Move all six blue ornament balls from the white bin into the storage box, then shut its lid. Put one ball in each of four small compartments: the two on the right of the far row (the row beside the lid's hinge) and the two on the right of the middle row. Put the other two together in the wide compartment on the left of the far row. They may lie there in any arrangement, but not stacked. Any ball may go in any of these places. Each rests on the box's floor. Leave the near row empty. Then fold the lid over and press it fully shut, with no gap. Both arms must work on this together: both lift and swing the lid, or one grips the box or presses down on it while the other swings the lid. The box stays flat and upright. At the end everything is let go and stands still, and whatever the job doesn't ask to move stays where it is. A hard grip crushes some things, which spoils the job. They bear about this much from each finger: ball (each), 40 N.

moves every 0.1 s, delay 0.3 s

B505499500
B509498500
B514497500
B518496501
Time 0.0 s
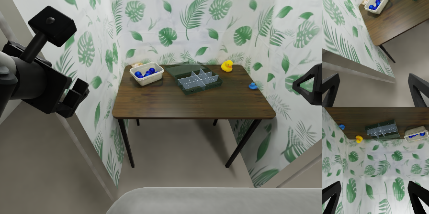C545 R579547317502561579400500502089e613562224 L450548319501563578586539468089e425514204

B519495501
B519495501
B519495500
B519495500
B519495501
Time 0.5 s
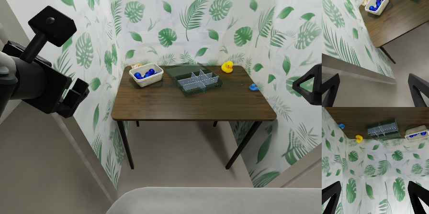C545 R581551315503561579400500503089e614566222 L452552318501563578586539467089e426518203

B519495501
B519495500
B518495500
B518495501
B518495501
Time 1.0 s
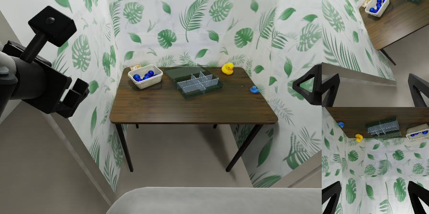C545 R580550323502561579400500502089e614565230 L451551325501563578586539468089e426517210

B519495501
B519495501
B519495501
B519495501
B519495500
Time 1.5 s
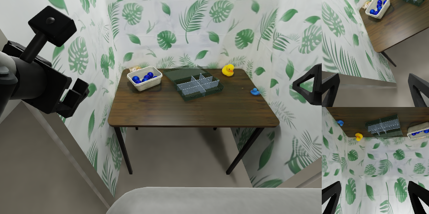C545 R579552317502561579400500503089e613567223 L451552320501563578586539468089e425519205

B519495500
B519495501
B519495501
B518495501
B518495501
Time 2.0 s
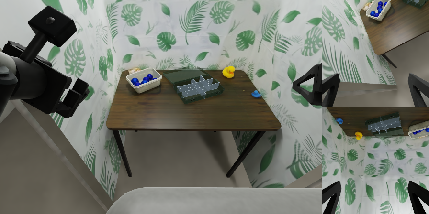C546 R580551316502561579400500502089e614566224 L451552318500563578587539468089e426518203

B518495501
B519495500
B519495500
B519495501
B519495501
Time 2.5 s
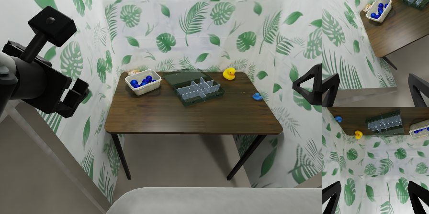C545 R581550317502561579400500502089e614565224 L452550320501563578586539468089e426517205

B519495501
B519495501
B519495500
B519495500
B518495501
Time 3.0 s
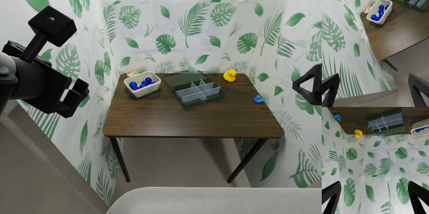C545 R581550317502561579400500503089e614566224 L452551320501563578586539468089e426517205

B518495501
B518495501
B519495501
B519495501
B519495500
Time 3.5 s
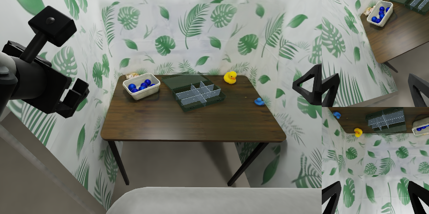C545 R582546318502561579400500502089e616561225 L453546320500563578586539468089e429513205

B519495501
B519495501
B519495500
B519495501
B518495501
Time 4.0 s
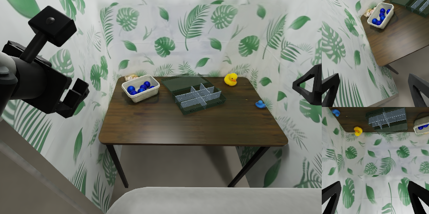C546 R578552312503561579400500503089e612567219 L450553316501563578586539467089e423519201

B518495501
B518495501
B519495500
B519496500
B519496501
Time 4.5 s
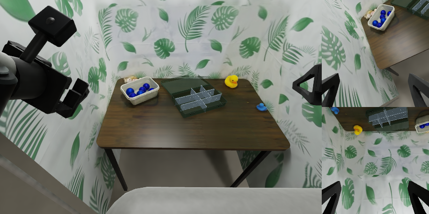C545 R580551316503561579400500503089e613566223 L451551320501563578586539467089e425518205

B519495501
B519495501
B519495501
B519495501
B519495500
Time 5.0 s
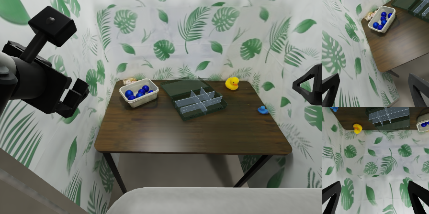C545 R580551316502561579400500502089e614566223 L451552318500563578586539468089e426518203

B518495500
B518495501
B518495501
B519495501
B519495501
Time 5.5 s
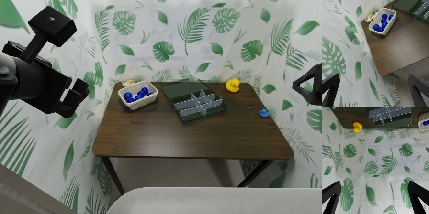C545 R579550317503561579400500503089e612565224 L450550320501563578586539467089e424517205

B519495501
B519495500
B519495500
B519495501
B519495501
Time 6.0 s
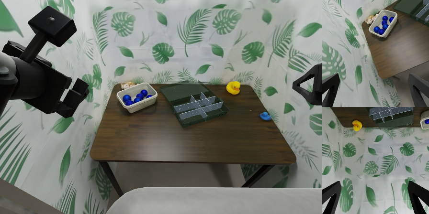C545 R577551313502561579400500502089e611566220 L448551316501563578586539468089e424518200

B519495501
B518495501
B518495500
B518495501
B519495501
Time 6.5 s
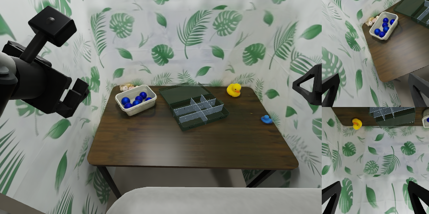C545 R584552318502561579400500503089e618567225 L455553320501563578586539468089e430519205

B519495501
B519495501
B519495501
B519495500
B519495500
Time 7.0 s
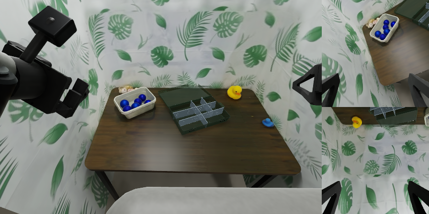C545 R580550317502561579400500503089e614565224 L451551320501563578586539468089e426517205

B519495501
B518495501
B518495501
B518495501
B519495501
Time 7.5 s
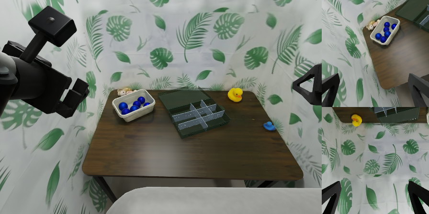C544 R580549318502561579400500503089e614564224 L451549320501563578586539468089e426516205

B519495501
B519495500
B519495500
B519495501
B519495501
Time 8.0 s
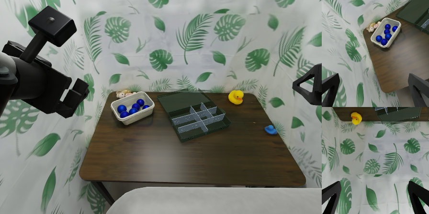C544 R584553318502561579400500502089e618568225 L455553320500563578586539468089e430520205

B519495501
B518495501
B518495501
B518495501
B519495500
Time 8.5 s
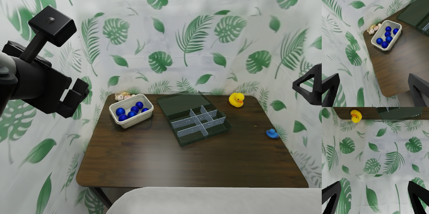C545 R581552316502561579400500502089e615567223 L452553318501563578586539468089e427519203

B519495500
B519495501
B519495501
B519495501
B519495501
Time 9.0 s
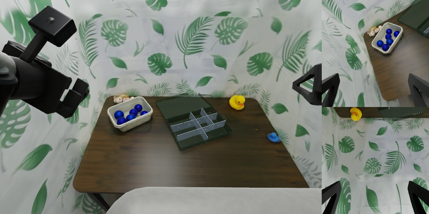C545 R576554315502561579400500502089e610569223 L447555317500563578586539468089e422521202

B519495501
B518495500
B518495500
B518495501
B519495501
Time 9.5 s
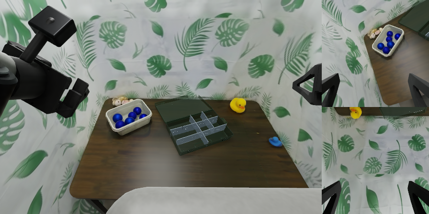C545 R582545319503561579400500503089e615561226 L453546322501563578586539467089e427512207

B519495501
B519495501
B519495501
B519495501
B519495500
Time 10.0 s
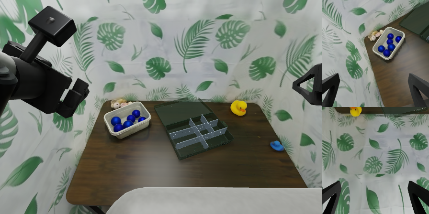C545 R580552313502561579400500502089e614568220 L451553315501563578586539468089e426519199

B519495500
B518495501
B518495501
B518495501
B519495501
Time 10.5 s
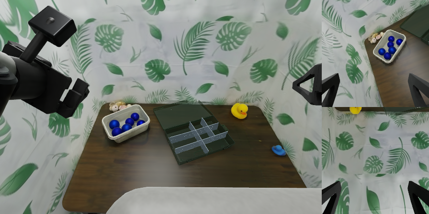C546 R580550315503561579400500503089e613565222 L451551318501563578586539467089e425517203

B519495501
B519495501
B519495500
B519495500
B519495501
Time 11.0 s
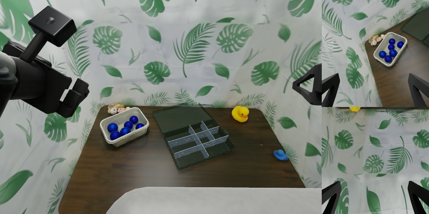C545 R581551317502561579400500502089e615566224 L452552319500563578586539468089e428518204

B519495501
B518495501
B518495501
B518495501
B519495501
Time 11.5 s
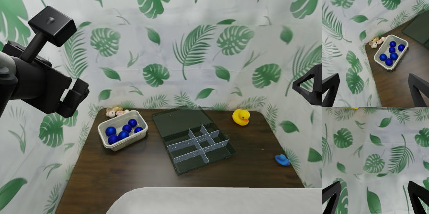C545 R583551316502561579400500502089e616566223 L454551318501563578586539468089e428518203

B519495500
B519495500
B519495501
B519495501
B519495501
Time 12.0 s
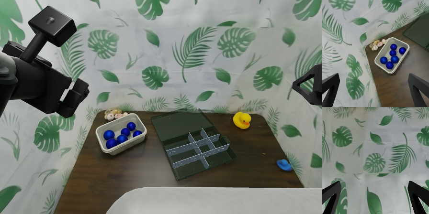C544 R581550317502561579400500503089e614565224 L452551319501563578586539468089e427517204

B519495501
B518495501
B518495501
B518495500
B519495500
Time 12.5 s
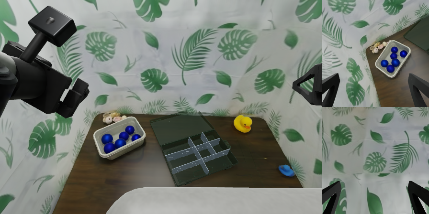C545 R580550317502561579400500503089e614565224 L451550320501563578586539468089e426517205

B519495501
B519495501
B519495501
B519495501
B519495500
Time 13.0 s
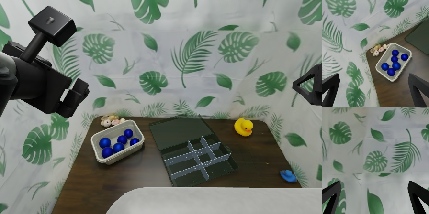C545 R580550317502561579400500502089e615566224 L451551319500563578587539469089e427517204

B519495500
B518495501
B518495501
B518495501
B519495501
